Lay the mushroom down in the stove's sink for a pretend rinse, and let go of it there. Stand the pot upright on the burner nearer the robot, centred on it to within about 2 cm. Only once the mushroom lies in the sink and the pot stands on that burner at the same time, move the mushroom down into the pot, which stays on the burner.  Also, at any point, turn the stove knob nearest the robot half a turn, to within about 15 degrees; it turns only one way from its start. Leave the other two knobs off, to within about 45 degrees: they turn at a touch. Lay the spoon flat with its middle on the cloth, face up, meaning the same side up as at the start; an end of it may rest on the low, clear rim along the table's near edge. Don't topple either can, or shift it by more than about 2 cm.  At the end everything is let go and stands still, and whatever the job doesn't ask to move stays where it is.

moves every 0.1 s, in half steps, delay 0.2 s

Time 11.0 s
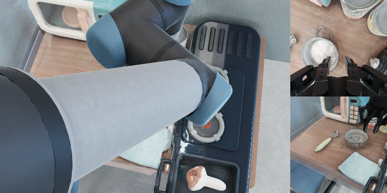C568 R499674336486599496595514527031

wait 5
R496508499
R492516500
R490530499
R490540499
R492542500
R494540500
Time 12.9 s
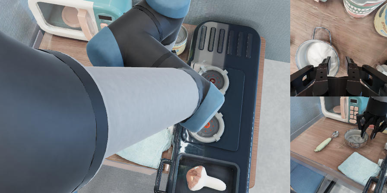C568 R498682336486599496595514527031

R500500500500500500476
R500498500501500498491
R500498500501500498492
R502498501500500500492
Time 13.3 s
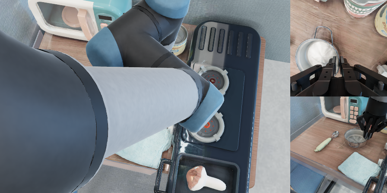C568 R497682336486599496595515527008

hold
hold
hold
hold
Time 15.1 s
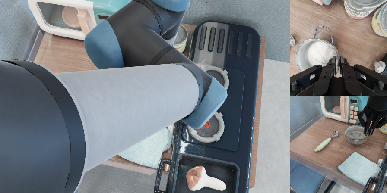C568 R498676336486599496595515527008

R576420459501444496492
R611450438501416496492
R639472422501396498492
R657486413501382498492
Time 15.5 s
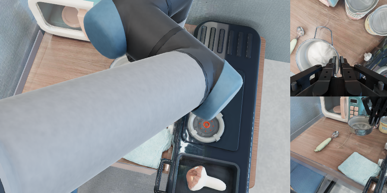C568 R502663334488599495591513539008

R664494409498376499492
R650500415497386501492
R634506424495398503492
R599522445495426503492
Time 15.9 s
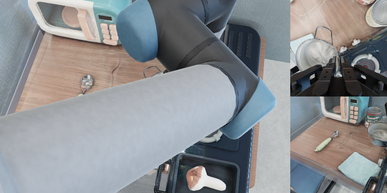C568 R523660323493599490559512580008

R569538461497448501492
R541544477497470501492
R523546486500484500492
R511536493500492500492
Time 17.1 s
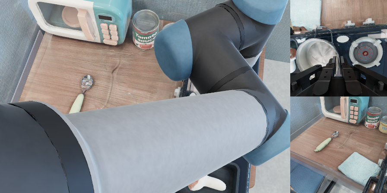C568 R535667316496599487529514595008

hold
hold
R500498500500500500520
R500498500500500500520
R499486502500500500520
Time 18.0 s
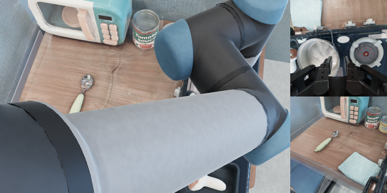C568 R535666316496599487529514595028

R501436442507500498500
R499456395509500497500
R496476358514500496500
R493488328516498495500
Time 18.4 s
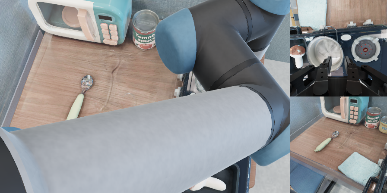C568 R536658313496599487529513595028

R492496311519498493500
R490508317517498493506
R491520327516500495506
R493548368512500495506
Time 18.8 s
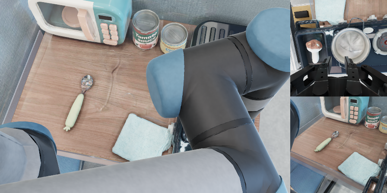C568 R535656294497600493529507595028

R494574406509500497506
R496578444505500497500
R497574470
R498552485
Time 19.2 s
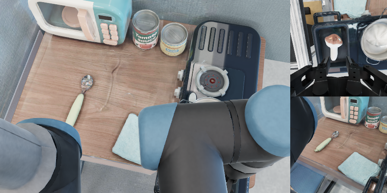C568 R534661277499600499529501596034

R498534493
R499518497
R500510500
R500504500
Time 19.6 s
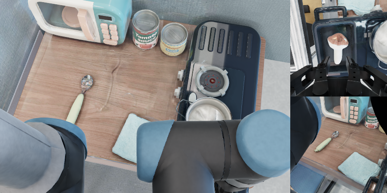C568 R534668274500600499529501596034

hold
hold
hold
hold
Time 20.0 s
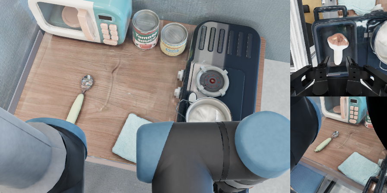C568 R534669274500600500529500596034

R500512500
R503524499
R503548499500502500500
R505566497
R503568497
R503562499
R501544498
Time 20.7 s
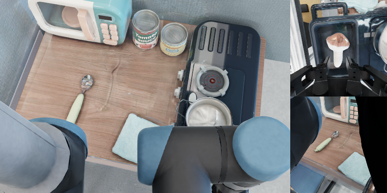C568 R534675274500600500529500596034

R500526500
R500514500
R500506500
R500504500500502500466
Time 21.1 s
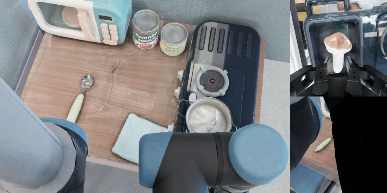C568 R535680273500600500529500596034

R500502500500502500466
R500500500500502500466
hold
R500500500500500500473
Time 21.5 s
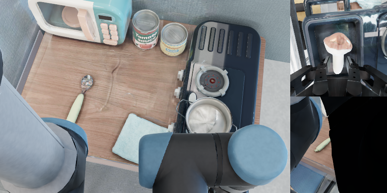C568 R535680273500600500530500595026

R500500500500500500487
R500500500500500500487
R500500500500500500487
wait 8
R500486500
R500474500
R500434500
R502400501
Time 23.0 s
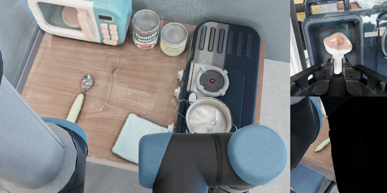C568 R534680273500600500530500595013

R503370511
R504350522
R505370564
R506396602
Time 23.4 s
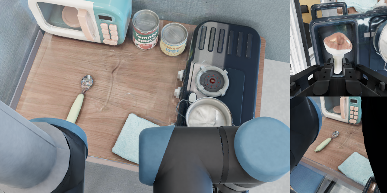C568 R534670274499600500530500595013

R509432641
R511458669
R508486662
R507506647
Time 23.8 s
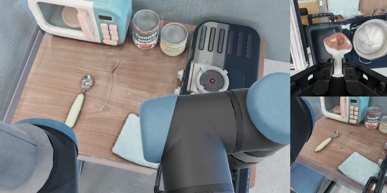C568 R535657284500600500530500595013

R505524604
R504534568
R503530539
R502520520
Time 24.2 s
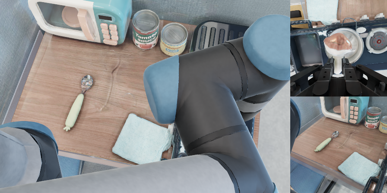C568 R536657301500600500530500595013

R503512511
R500506506
R501504504
hold
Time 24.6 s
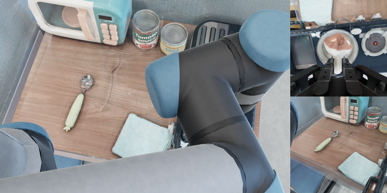C568 R537660304500600500531500595013

hold
hold
hold
hold
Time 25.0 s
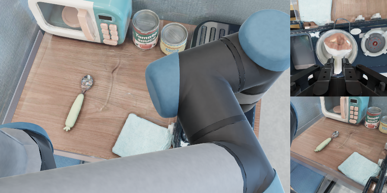C568 R536661305500600500530500595013

hold
R497508497
R495518494
R495530494
R497540495
R499544496
R499544496
R501534496
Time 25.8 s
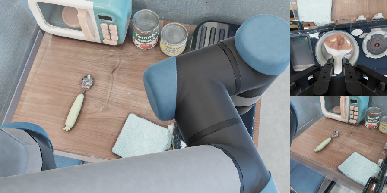C568 R536664304500600500530500595013

R501522496
R501512496
R501506498
hold
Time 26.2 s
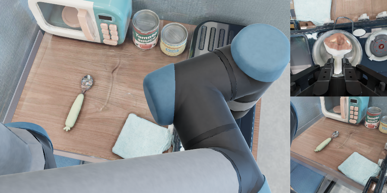C568 R536668304500600500530500595013

hold
hold
hold
R501500498500500500523
R501500498500500500523
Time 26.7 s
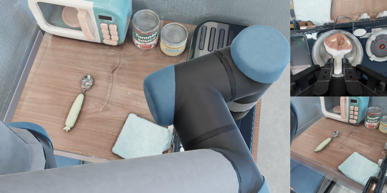C568 R536668304500600500530500595013

R500486500500500500523
R500474500500500500523
R495442503500500500520
R492414506501500498505
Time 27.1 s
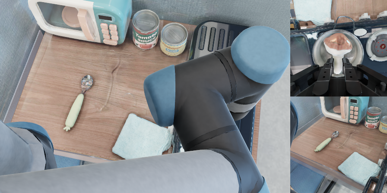C568 R536668304500600500530500595030

R462416520498496493500
R436426532498494487500
R394448551496488480494
R361468564493486475495
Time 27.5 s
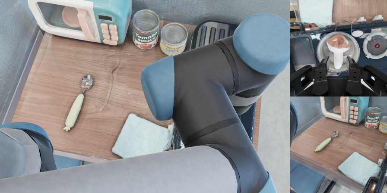C568 R534661305500600500530500595035

R356492566494484473493
R363512562493486475490
R404546546496488480495
R443576528496492486500
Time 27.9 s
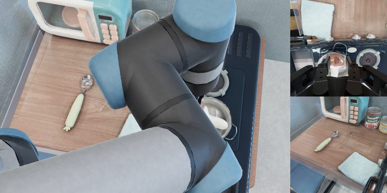C568 R520656311509600497525500597031

R474580515499496491500
R494576506
R499554502
R502534501
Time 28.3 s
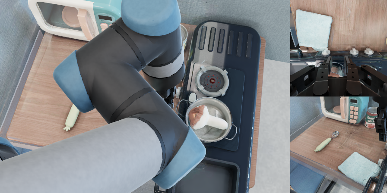C568 R511664316516599496521500598027

R502518501
R500508500
hold
hold
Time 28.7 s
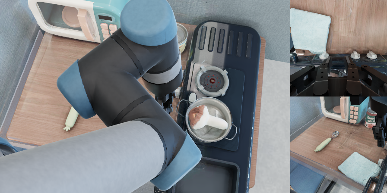C568 R512669316517599496521500598028

hold
hold
hold
R500506500
R500516500
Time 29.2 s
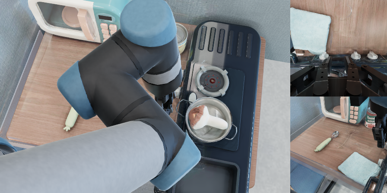C568 R511670316517598496521500598028

R500530500
R498544499
R497548495
R498550493
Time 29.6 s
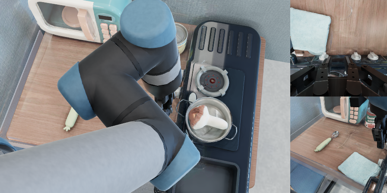C568 R511671316517598496521500598028

R496540486
R496530480
R496520474
R495512469
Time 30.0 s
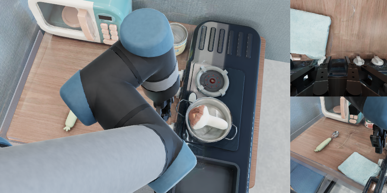C568 R511677315517598496521500598028

R494508467
R494506465
R494504467
R495504469
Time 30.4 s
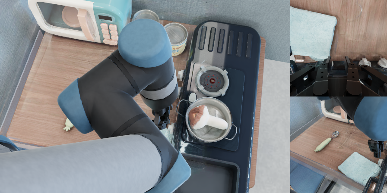C568 R510678311517598496521500598028

R495502475
R497502484
R499506489
R500510494
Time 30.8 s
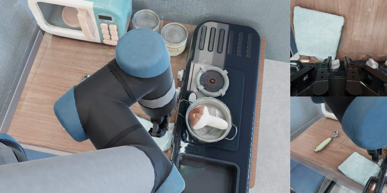C568 R509679308517598496521500598028

R501514498
R501518498
R502520501
R501522503
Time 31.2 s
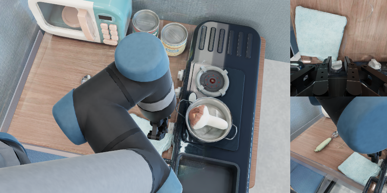C568 R509679307517598496521500598028

R503520505
R502518507
R502514507
R502512507
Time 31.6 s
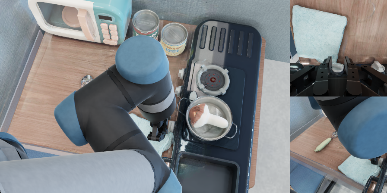C568 R509682307517598496521500598028

R502508507
R503504505
R503502505
R503500503
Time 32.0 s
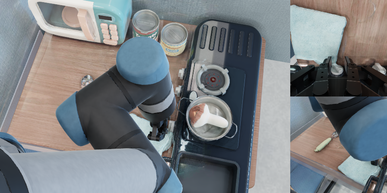C568 R509683308517598496521500598028

R503500503
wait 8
R499500502
R500502506
R501502509
R501504511
R500502508
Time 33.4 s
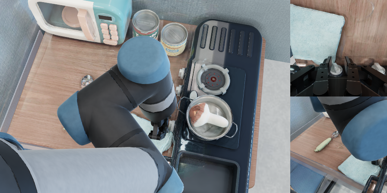C568 R510683309517598496521500598028

R500502506
hold
hold
hold
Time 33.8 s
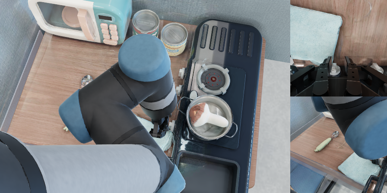C568 R510684310517598496521500598028

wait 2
R487498500
R474494502
R450476505
R428460509
R404442514497488501500
R388428516497478503500
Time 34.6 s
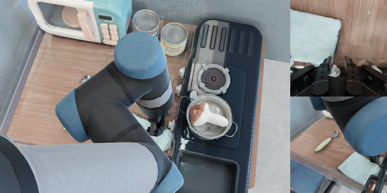C568 R507682311517598496521500598028

R375438518493442508505
R368450520490410514505
R359464521486378517509
R352474523485356521509
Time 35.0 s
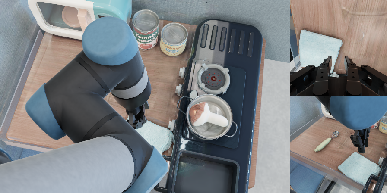C568 R495675313516599497511502599028

R348478524487342521510
R346482524491336522508
R357486523493344521509
R368490520497356518506
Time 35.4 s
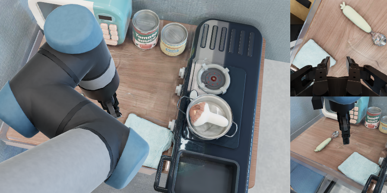C568 R478672316509600498456506590035

R395510516500386515506
R421530511501414511500
R448544507502444507500
R470552503501468504500
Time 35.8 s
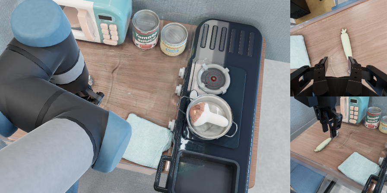C568 R461671318502600500410502545043

R483542501499482502500
R490528497499492502500
R495516496
R497510497
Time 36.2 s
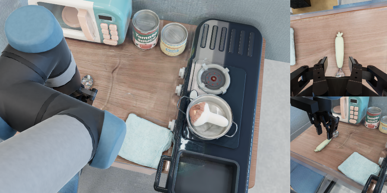C568 R457676319500600500405500533044

R497506497
R499504497
hold
hold
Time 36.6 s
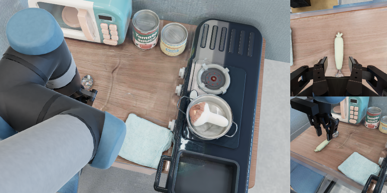C568 R457678319500600500405500532044

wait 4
R499508497
R495516494
R494530492500500500494
R492540491500500500494
R494542492500500500494
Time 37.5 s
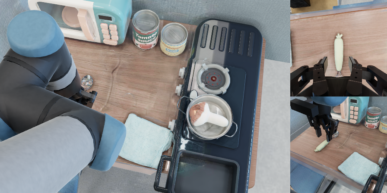C568 R457679318500600500405500531044

R495542494
R497532497
R496520499
R498512499
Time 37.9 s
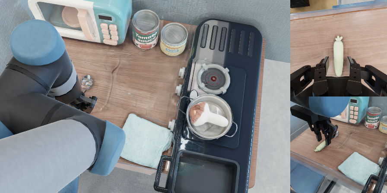C568 R456683318500600500405500532038

R498506499
R498504499500500500462
R498502499500500500462
R498502499500500500462
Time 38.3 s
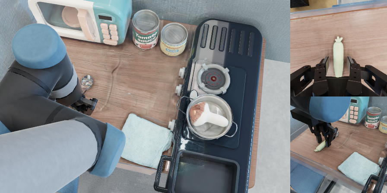C568 R456685317500600500405500532038

hold
R500500500500500500469
R500496500500500500480
R500496500500500500480
